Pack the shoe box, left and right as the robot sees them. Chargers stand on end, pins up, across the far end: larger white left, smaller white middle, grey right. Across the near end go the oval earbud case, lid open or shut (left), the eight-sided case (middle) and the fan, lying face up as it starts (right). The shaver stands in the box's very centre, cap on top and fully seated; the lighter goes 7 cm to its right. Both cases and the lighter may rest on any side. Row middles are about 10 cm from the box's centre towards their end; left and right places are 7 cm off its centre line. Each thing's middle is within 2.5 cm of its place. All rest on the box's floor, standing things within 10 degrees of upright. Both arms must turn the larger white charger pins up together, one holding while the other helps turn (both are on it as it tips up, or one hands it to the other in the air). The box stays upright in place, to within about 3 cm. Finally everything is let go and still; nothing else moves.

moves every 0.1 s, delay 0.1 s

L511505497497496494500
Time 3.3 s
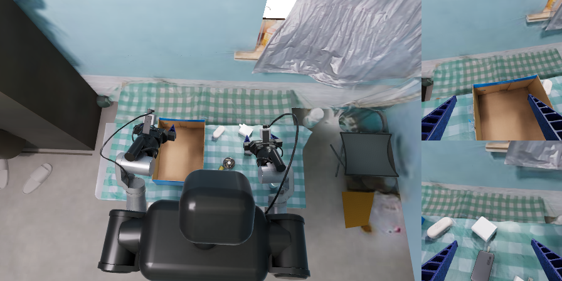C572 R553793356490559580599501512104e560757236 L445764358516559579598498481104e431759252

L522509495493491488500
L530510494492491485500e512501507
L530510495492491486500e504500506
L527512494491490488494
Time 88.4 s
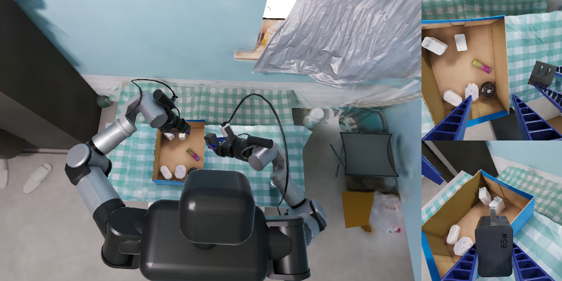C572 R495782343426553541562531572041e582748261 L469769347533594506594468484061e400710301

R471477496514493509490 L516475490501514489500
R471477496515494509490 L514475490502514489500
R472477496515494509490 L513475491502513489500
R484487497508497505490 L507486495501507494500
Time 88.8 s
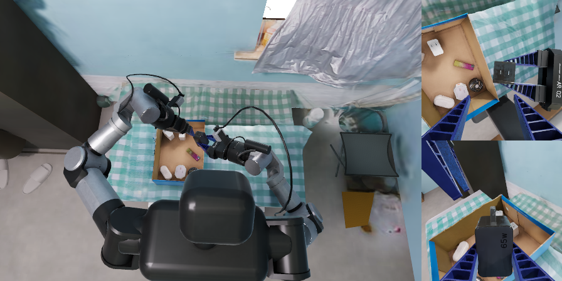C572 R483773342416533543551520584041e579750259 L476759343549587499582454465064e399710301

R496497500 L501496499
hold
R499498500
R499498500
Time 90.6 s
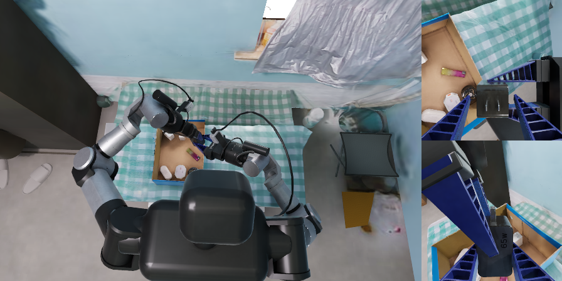C572 R482772342416532543551520584041e579751258 L483771342550587499580453463050e404716301

L502501500500500500460
L501501500500500500463
L501501500500500500463
L501500500500500500463
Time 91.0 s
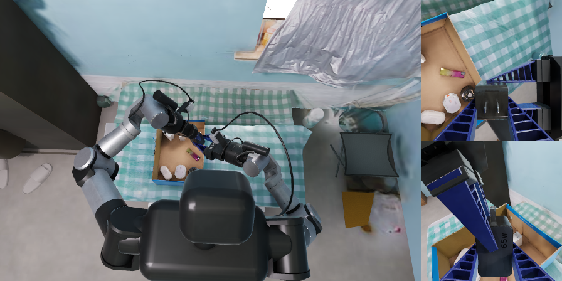C572 R482772342416532543551520584041e579751258 L483771342550587499580453463038e404717301

R501499500500499500527 L500500501
R502499499500499500527 L499500502
R505499498500500500523 L498499504
R508500497500500500505 L498497504
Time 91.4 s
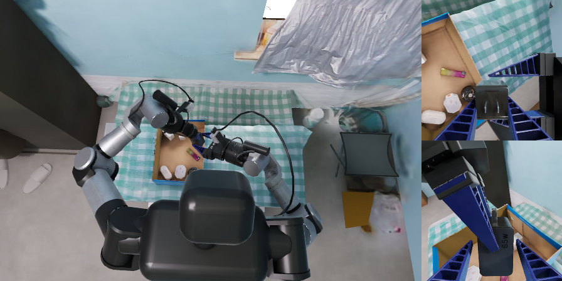C572 R482771342415531543550520584066e580750257 L483771343550587499581453464038e404717301

R518497492500502498500 L498496504
R528493488499505497500 L497496505
R533497486499508495500 L496503507502502500490
R534502487499511493500 L495511508503503501490
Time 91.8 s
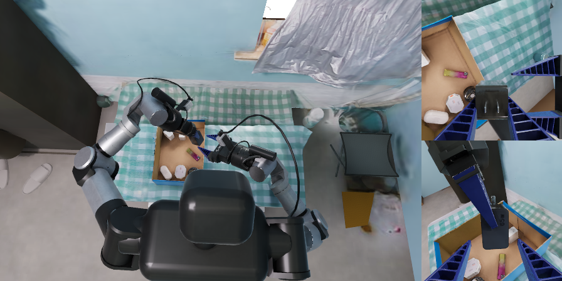C572 R490769338419534548555519581067e584749251 L482771345550587499580454463038e404716301

R529503487498510494500 L496513506503502501490
R529504488499511495500 L497514505504503501490
R533508488500512495500 L497515506505504502490
R529508488499511496500 L497514505504504502490
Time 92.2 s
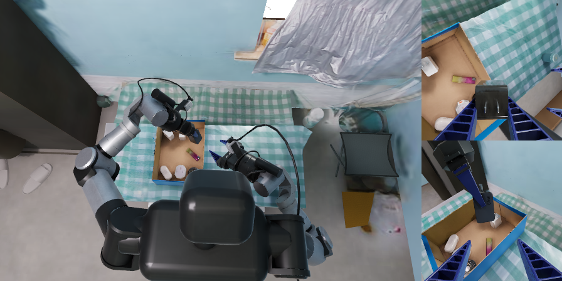C572 R505771333433541561571514569067e585748235 L480777348547588503579459455038e404718301

R530508489500512497500 L497514504504504502490
R532510489501513497500 L497515505505504502490
R529511489500511497500 L497514504505504502490e502510496
R529511489501511497500 L497514504505504502490e503510496
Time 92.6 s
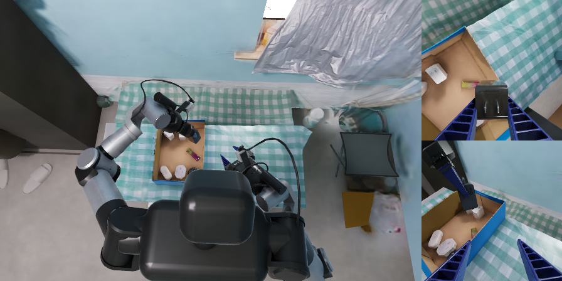C572 R516774330445543571581509557067e581746220 L478782350545589506578464449038e405719300

R532511489503513497500 L498515505505504502490
R529512489502512498500 L498514505504504502490
R529512489502512499500 L498514504504504502490
R533513489504513498500 L497515506505504502490
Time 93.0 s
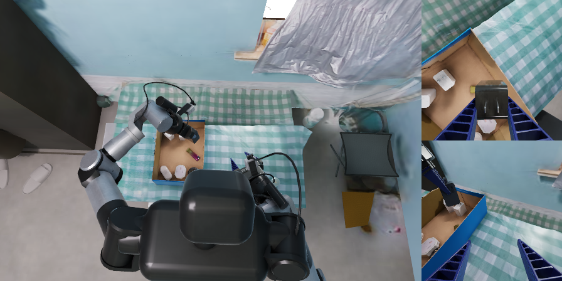C572 R529777326461540583591504540067e575740205 L477789353542590511576472441038e406723299

R531515488503511498500 L498515504504504502490
R530514488502509499500 L498514504504504502490
R533514488503509499500 L498514505504505502490
R532515487502508499500 L498515505504504503490
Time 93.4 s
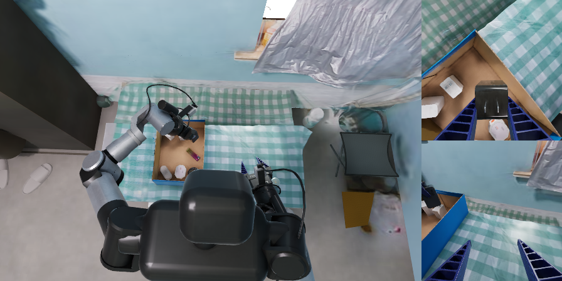C572 R543781322475534591597500526067e572734196 L476795355540591514572479434038e407725298

R532516487500504500500 L499515505504503503490
R533515487 L500514505504504502490
R534516487 L499514505504504502490
R522512491 L499509503502503502490
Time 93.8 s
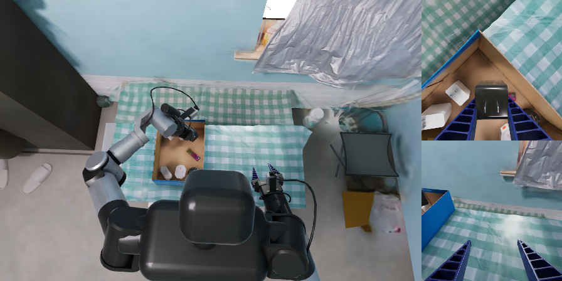C572 R555786317478533592597501523067e579727195 L475801358537591518569486429038e409726298

R522513490 L501509503502503502490
R527515488 L502510507504504502490
R531520484 L502513507504504502490
R520514489 L501508504503502502490
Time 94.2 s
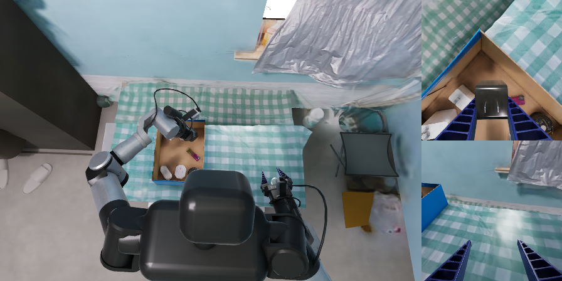C572 R564789313479533592597500523067e588722196 L476805360535591520566491426038e411728298

R517518487 L503508504503502502490
R520522484 L506509506504504502490
R524528481 L506512507504505503490
R516519488 L503507506502503502490
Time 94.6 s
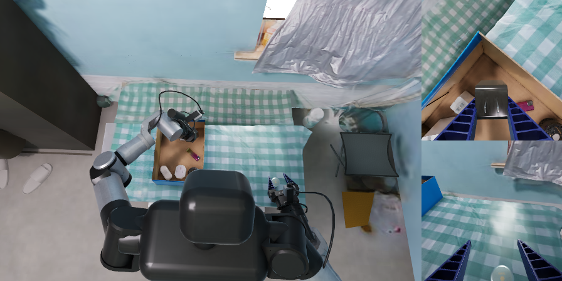C572 R573797307479533592597501522067e593719200 L477810362533591524563498422038e414729299

R510522487 L503509503
R508527483 L503514504501501500490
R509532480 L503517503
R506523487 L501512502
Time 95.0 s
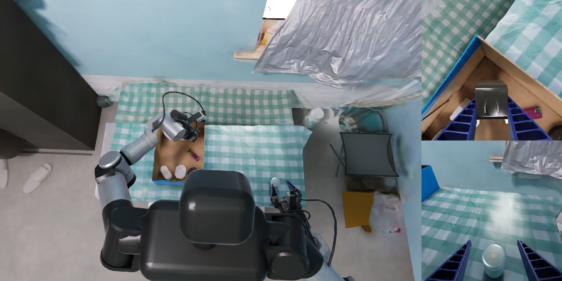C572 R576807301478534592597501523067e595722203 L478815364533591524561499421038e417731299

R503519489 L500510501
R501518489 L500510500
R501518489 L500510499e505507496
R501515492 L500508500
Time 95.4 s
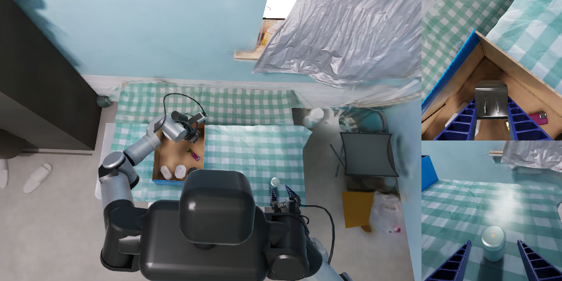C572 R577813297479534592597500523067e593725204 L478820364532591524561500421038e420732299

R501512493 L501505500
R501510494 L500503501
R501508495 L500503501
R501507496 L500503500
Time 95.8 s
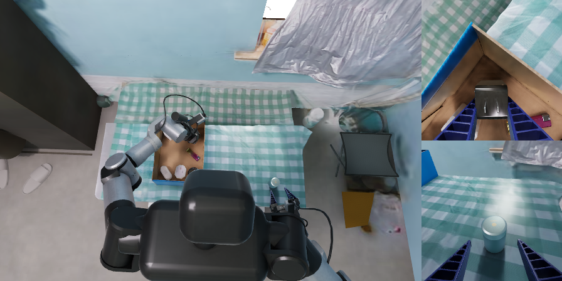C572 R577817295479534592597500523067e592727205 L478821364532592524561500421038e421734298

R501507496 L501503500
R501507496 L501503500
R501507496 L501503500
R501505497
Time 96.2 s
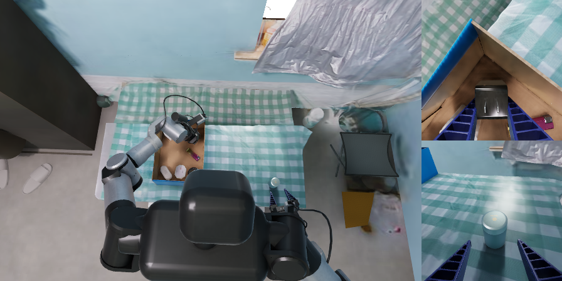C572 R577819294479534592597500523067e592729205 L478823364532591524561500421038e422734298

R500503498
R500502498
R501502498
R501502498
R501502499
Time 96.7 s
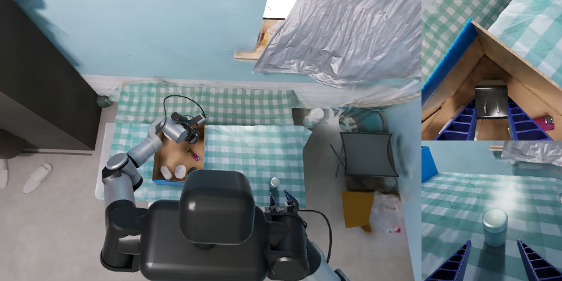C572 R577819294479534592597500523067e591730206 L478823364532591524561499421038e422734298

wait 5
R498511510 L500500500501500500514
R497521520 L500500500501500500512
R495520523 L500499500500500500511
R496517519
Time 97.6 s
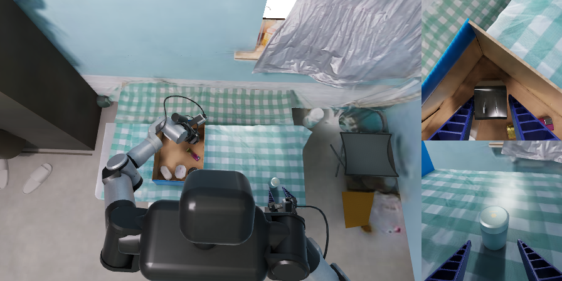C572 R576825299479534591597500523067e590734210 L479823364533591525561499421049e422735298

R496514514
R496511512
R497506506500500500460
R499501502501500500460
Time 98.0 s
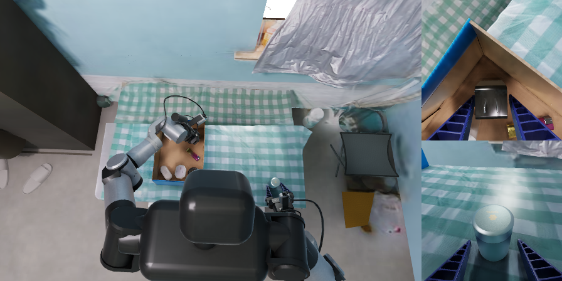C572 R575830305479534591597500523053e588739216 L478823364533591525561499421050e422734298

R500500500500500500460
R499500500500500500460
R499500500500500500460
R500500500500500500460
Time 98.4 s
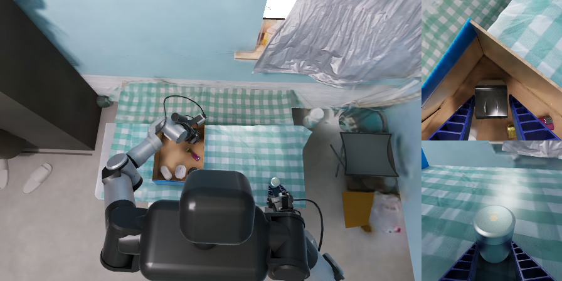C572 R575830305479534591597500523044e588739215 L478823364533591525561499421050e421734298

R499490500 L498483498499498500500
R498480500 L497466496498496499500
R492472505501498499490 L503460495496491497500
R484471508501496498490 L509463492493486496500
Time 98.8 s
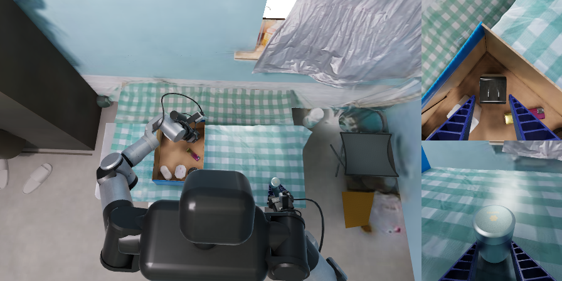C572 R573824305478536591597499524044e589736212 L476813362531592523568496427050e417732299

R479471510501495498490 L512466490492485496500
R477473510501495498490 L513466490492484496500
R475474510501494498490 L515467488492484496500
R474474510501494498490 L516468488492485496500
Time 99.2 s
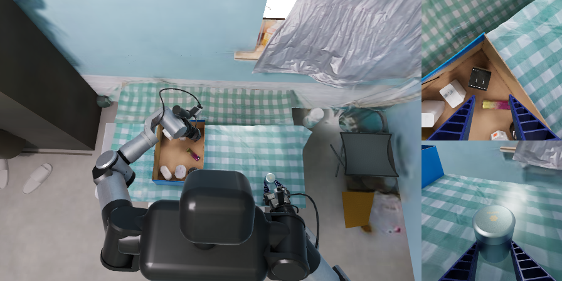C572 R564814308472536589595496531044e591731208 L481800357530594519584484448050e416729300

R474475511502494498490 L518470486492485497500e507501503
R474476511502494498490 L520471485493484497500e510503503
R474477510501494498490 L523472483493484496500
R474476511502494498490 L520474483492485497500
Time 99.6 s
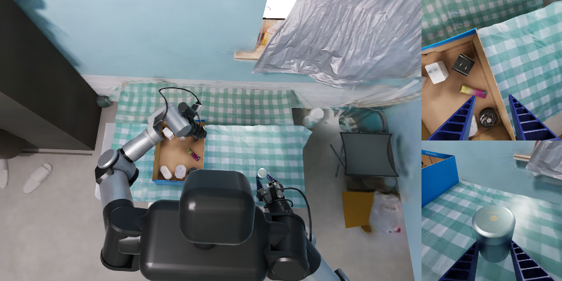C572 R553806312466537586592492539044e591729206 L486788351528595515594476474050e419728302

R474475511502494498490 L522474482492485497508
R473476511502494499490 L522474481492484497508
R472476511502494499490 L523475480492485497507
R472476511502494498490 L523475481493485498500
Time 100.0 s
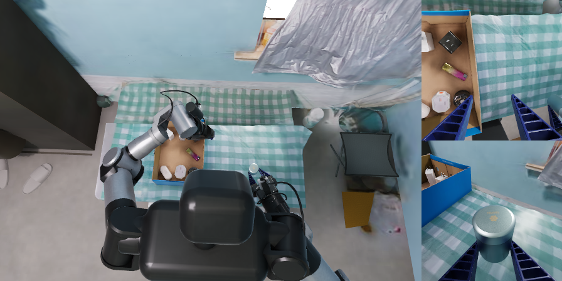C572 R543797316459537584587489547044e591730206 L494779343528596510596472502058e423727304

R472475511503494498490 L523476481493484499506e509486511
R473475512503495499490 L523476480492484498500e507482513
R473475511503495499490 L520477481493485499505
R472475511503494499490 L520478480493485500500
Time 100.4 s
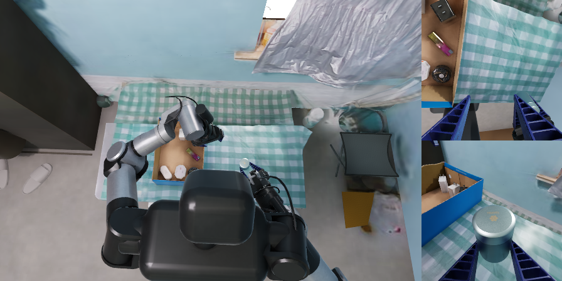C572 R532789320454536581583485553044e590733208 L502769335527596506591473530065e428722308

R472476511503494499490 L523476479492485499505
R472475511504494499490 L522476480492484499500e512481511
R472475510504494499490 L522476480493484499500e510477512
R472475510503494499490 L519478482494484501500
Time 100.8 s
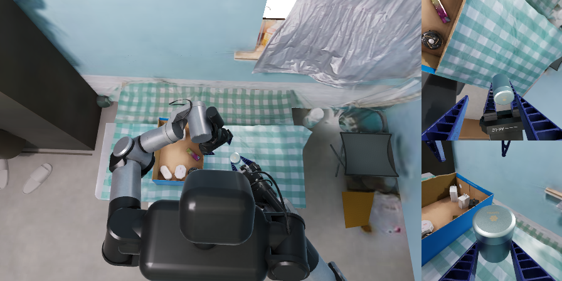C572 R521780324448535578578481560044e588737212 L510760327526596501580478556070e434718311

R482484506502496500490 L513487487496492500500
R493492503 L506495495
R499498500 L501499499
L501500498
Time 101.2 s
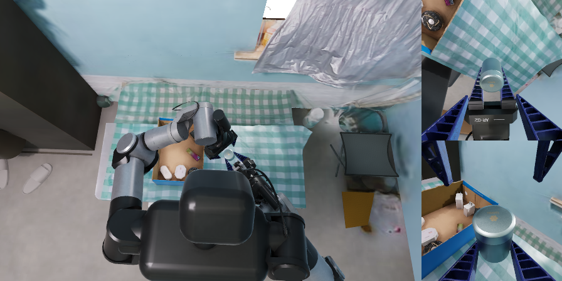C572 R517777326446534577576480562044e588739215 L513757324526597500575480562070e437715312

L501500498
Le499496501
hold
hold
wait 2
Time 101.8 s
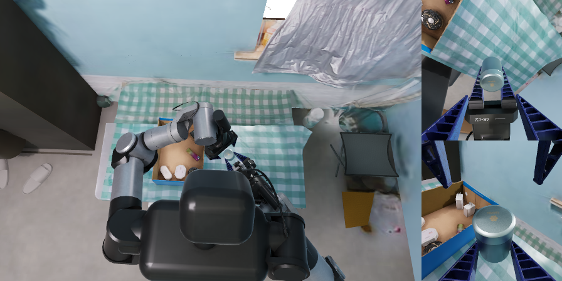C572 R517776326446534577576480562044e588739215 L514757324526597499576480562070e437715312

hold
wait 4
L503514500
L506529501
L504524499
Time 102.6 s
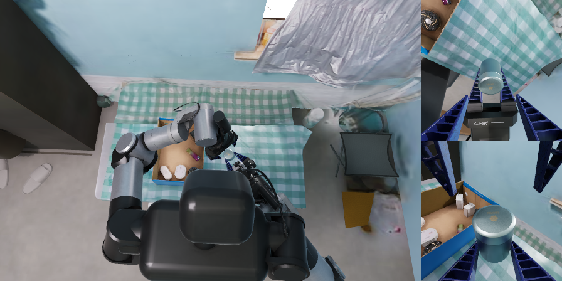C572 R517776326446533577576480562044e588739215 L515760324527596500576479562070e436716312

L503518499e496494502
L505520500e496492503
L502520502
L503516502
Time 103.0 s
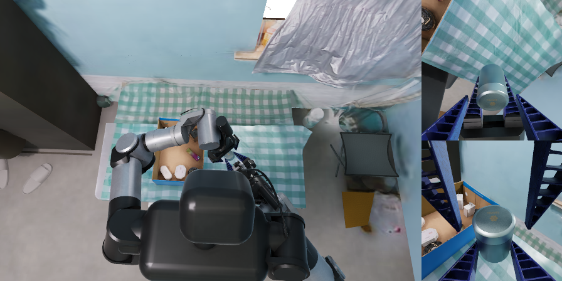C572 R517776326446533577576480562044e588739215 L517768324527596499576479562070e435716312

L502510501500500501460
L500505500499500501460
L500501500500500500460
L500501500500500500460
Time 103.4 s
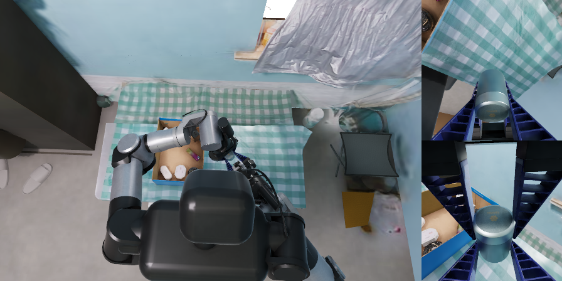C572 R517776326446534577576480562044e588739215 L517771324526597499576480562043e436717311

L500501500500500500460
L500501500500500500460
R500500500500500500527 L498501500
R501500499500500500527 L497500501
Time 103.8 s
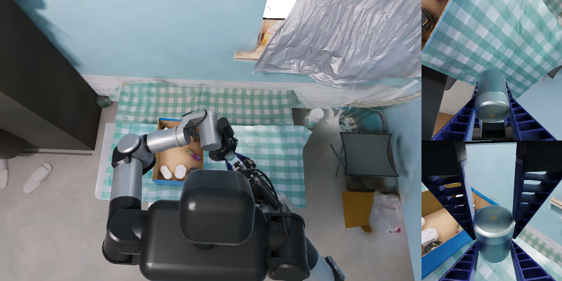C572 R517776326446533577576480562047e588739215 L517771324526597499576480562043e435717312

R502499498500500500523 L494499502e493492503
R502501497500500500505 L493498502e491491503
R502500496 L486497504
R503500496 L480495504499501501490
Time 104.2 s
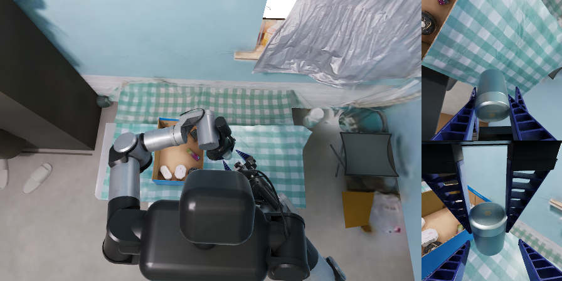C572 R517775325446533577576480562069e589738214 L514771325526597499576480562043e433715312

R504499495 L473502507499502502490
R504498494 L471510508499503502490
R504499493 L468514507498502502490
R503500496 L481508505
